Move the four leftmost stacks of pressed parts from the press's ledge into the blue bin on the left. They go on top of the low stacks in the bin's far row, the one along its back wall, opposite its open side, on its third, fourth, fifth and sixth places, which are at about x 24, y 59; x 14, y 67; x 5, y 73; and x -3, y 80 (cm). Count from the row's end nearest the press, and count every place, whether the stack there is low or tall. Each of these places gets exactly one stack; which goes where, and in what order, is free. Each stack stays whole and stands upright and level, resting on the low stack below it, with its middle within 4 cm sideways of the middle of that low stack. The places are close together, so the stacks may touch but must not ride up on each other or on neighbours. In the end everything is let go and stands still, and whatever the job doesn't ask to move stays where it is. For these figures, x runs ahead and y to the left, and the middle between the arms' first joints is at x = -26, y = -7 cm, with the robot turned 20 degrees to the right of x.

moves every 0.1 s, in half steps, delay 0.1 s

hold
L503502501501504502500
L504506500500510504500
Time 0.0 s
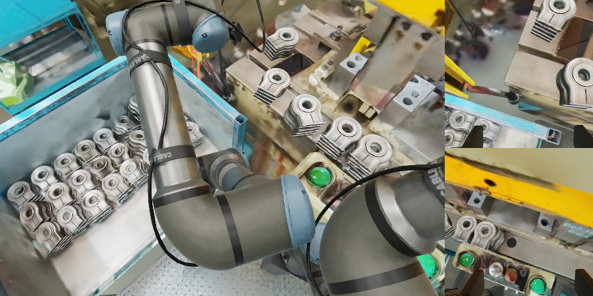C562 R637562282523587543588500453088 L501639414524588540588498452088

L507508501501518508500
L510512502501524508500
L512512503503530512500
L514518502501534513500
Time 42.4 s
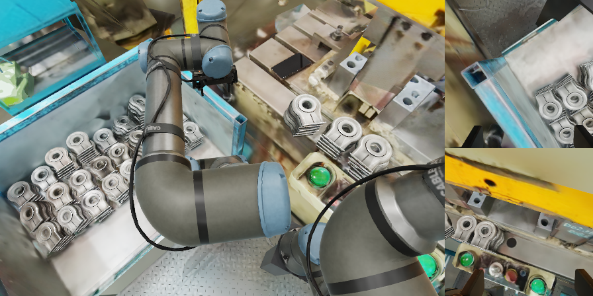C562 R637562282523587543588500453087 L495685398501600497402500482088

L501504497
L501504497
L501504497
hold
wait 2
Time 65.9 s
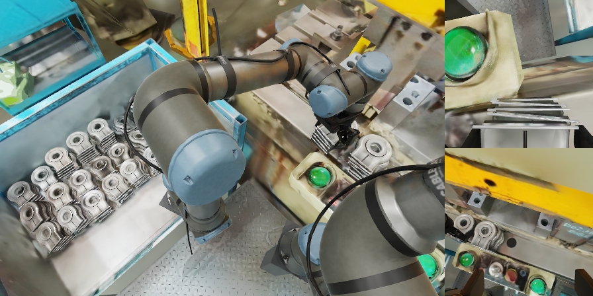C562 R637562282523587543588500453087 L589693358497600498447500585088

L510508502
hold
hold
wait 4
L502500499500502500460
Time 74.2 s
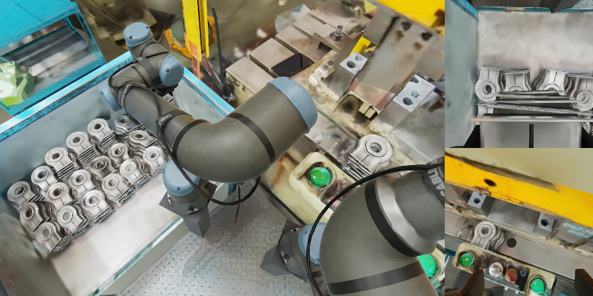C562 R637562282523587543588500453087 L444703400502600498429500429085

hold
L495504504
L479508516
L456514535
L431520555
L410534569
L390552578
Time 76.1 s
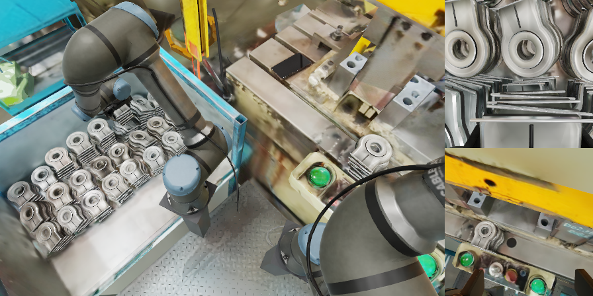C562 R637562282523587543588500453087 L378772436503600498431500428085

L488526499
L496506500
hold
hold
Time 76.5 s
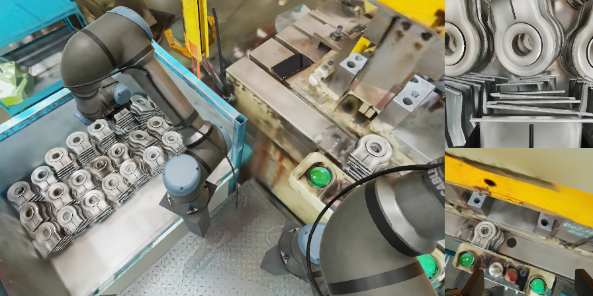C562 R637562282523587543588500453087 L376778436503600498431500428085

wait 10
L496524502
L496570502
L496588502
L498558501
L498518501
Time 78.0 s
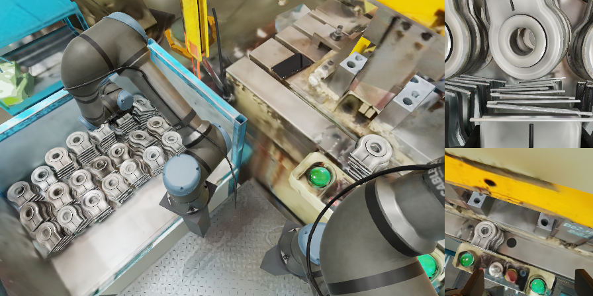C562 R637562282523587543588500453087 L376788436502600498431500428085

hold
hold
hold
L500502500500500500514
hold
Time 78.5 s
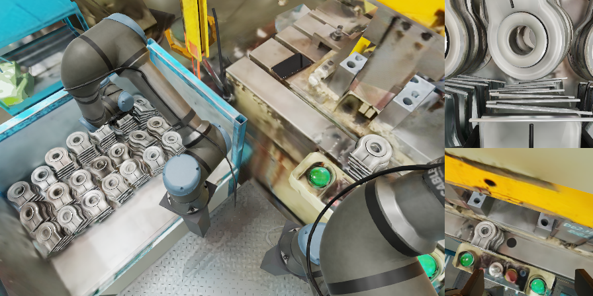C562 R637562282523587543588500453087 L376789436502600498431500428085

hold
hold
L504502498
hold
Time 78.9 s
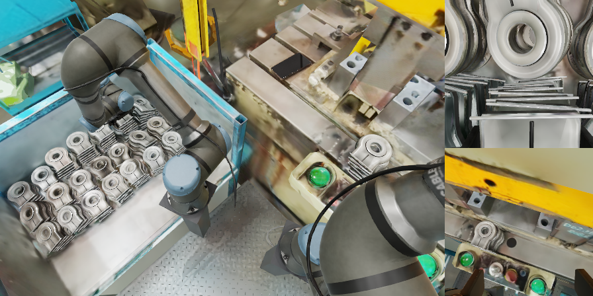C562 R637562282523587543588500453087 L375789436502600498431500428088

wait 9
L500478500
L504422494
L511350486
L523298474
L536290462
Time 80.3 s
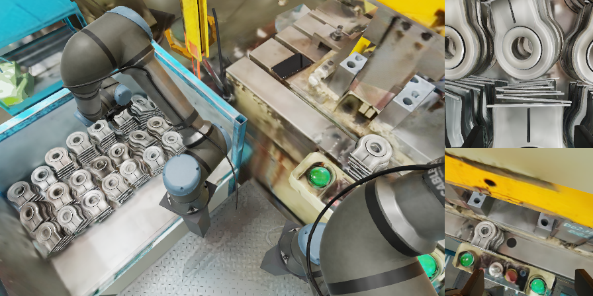C562 R637562282523587543588500453087 L377773434503600497431500428088

L543318459
L534380467
L517444484
L502486495
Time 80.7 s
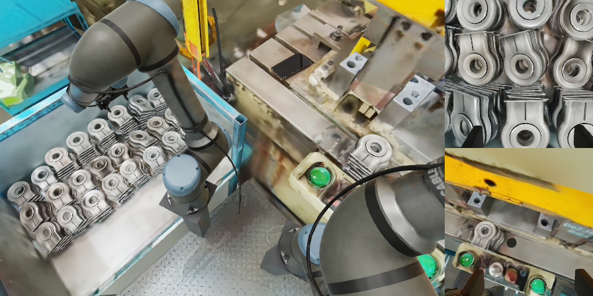C562 R637562282523587543588500453087 L384744428503600498431500428088

hold
hold
hold
hold
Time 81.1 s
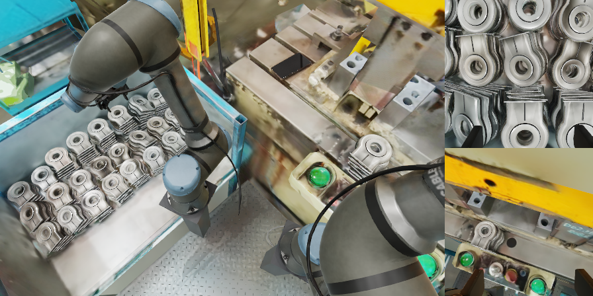C562 R637562282523587543588500453087 L384743428503600498431500428088

hold
hold
hold
hold
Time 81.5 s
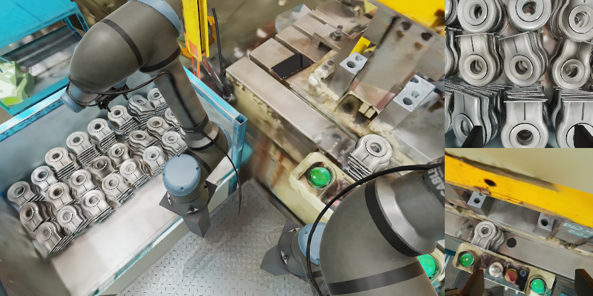C562 R637562282523587543588500453087 L384743428502600498431500428088

hold
hold
hold
hold
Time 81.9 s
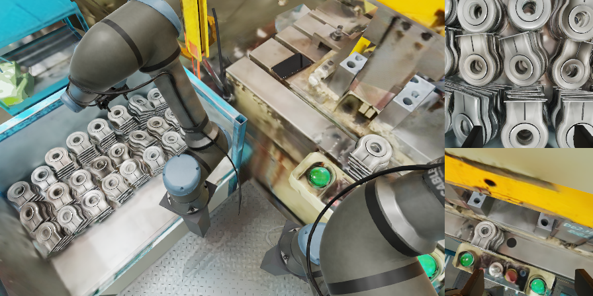C562 R637562282523587543588500453087 L384743428502600498431500428088

done
